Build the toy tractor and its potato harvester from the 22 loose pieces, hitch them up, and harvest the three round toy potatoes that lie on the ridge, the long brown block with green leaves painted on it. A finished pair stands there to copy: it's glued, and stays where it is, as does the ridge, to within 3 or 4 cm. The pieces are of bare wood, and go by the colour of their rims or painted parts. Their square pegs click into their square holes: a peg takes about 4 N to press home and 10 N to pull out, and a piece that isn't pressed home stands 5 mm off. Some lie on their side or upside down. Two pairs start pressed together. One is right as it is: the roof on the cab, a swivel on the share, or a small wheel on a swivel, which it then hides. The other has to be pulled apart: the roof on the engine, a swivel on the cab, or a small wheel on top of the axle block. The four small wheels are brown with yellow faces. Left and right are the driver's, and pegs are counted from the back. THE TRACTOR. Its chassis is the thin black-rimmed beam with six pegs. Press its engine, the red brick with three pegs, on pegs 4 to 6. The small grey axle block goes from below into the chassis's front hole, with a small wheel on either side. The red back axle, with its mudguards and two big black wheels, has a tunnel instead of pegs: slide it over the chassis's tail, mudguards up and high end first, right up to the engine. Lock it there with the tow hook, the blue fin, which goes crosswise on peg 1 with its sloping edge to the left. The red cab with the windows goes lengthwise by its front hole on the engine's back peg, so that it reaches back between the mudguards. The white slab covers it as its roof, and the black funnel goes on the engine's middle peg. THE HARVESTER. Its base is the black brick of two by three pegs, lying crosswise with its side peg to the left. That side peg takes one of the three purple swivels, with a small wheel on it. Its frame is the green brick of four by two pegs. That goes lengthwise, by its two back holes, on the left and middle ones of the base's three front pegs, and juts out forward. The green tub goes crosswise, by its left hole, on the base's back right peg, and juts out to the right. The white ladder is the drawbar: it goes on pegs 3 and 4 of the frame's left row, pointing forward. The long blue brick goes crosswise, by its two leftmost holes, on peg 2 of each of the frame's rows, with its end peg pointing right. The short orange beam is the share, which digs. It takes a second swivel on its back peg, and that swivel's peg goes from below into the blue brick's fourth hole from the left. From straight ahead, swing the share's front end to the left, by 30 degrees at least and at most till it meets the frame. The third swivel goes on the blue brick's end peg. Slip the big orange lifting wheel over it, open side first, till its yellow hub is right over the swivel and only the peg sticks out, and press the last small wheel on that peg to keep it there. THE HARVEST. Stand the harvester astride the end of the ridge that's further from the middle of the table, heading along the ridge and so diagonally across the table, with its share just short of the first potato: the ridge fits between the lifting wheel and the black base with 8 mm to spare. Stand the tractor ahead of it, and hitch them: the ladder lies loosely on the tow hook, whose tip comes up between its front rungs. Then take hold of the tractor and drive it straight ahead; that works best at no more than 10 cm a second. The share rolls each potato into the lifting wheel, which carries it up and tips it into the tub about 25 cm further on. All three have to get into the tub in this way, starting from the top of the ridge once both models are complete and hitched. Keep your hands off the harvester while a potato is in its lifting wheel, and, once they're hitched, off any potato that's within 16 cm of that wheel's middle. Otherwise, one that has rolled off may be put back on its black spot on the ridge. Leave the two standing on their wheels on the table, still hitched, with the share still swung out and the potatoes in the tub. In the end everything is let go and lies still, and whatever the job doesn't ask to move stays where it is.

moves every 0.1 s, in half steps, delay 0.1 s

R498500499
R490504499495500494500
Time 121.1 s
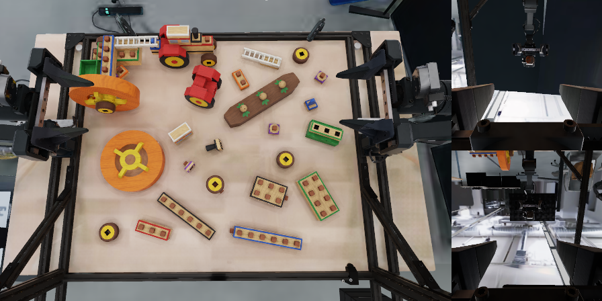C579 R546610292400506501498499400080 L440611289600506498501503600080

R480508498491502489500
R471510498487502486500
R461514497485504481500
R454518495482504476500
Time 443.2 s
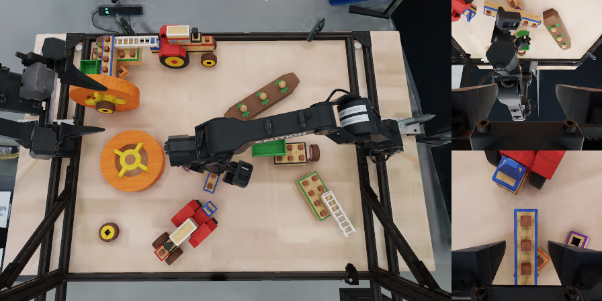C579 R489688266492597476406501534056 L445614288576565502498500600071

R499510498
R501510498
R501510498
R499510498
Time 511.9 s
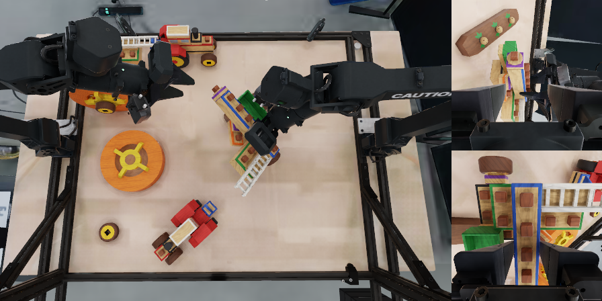C579 R515658289448585488445456429032 L477629306583555510554417510050

L425432478
L456462487
L485486495
hold
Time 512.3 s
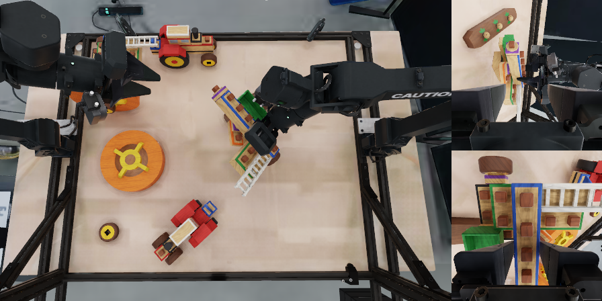C579 R515658289448585488445456429032 L465618302583555510554417510050

hold
L490492497
L461474491
L424456482
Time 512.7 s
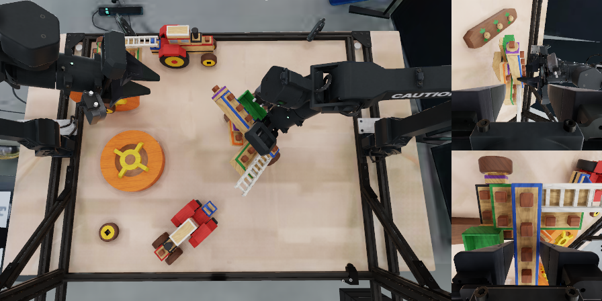C579 R515658289448585488445456429032 L463618302583555510554417510050

L402448480
L404458480
L429472485
L470488495
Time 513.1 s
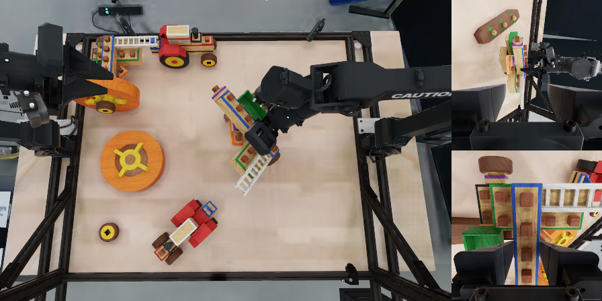C579 R515658289448585488445456429032 L446609298583555510554416510050

L494496498
hold
hold
hold
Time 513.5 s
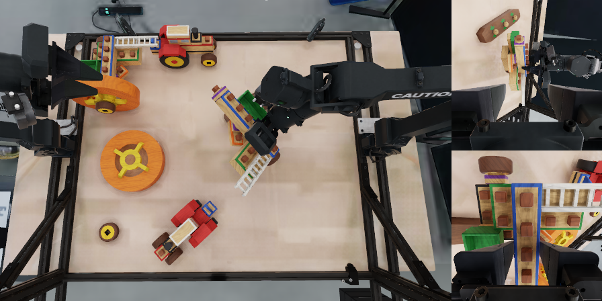C579 R515658289448585488445456429032 L444608298583555510554416510050

hold
R487494486504492501490
R457482448509476505490
R430470398516456511490
R421466364520444516490
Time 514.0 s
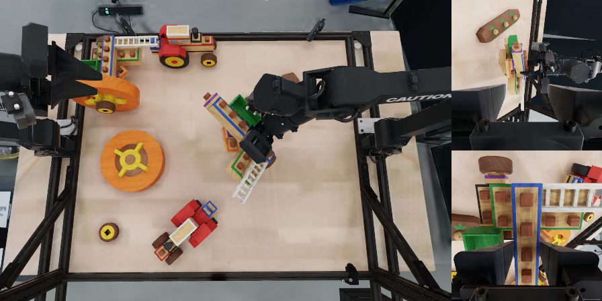C579 R509656283448584485454458422031 L444608298583555510554416510050

R434470362518448516490
R458482400513464512490
R484492456505486506490
R496500493
